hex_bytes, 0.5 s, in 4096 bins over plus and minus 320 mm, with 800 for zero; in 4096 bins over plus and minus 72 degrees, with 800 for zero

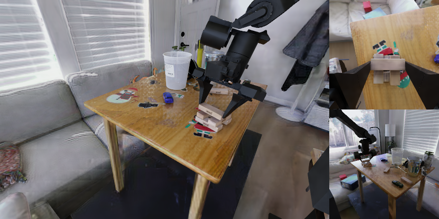R 135 213 360, -34 91 -24, -62 -2 79, 72. Camera 264, 0 52 86, 100 0 0

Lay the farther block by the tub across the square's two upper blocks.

7F78038128107FC7FC000
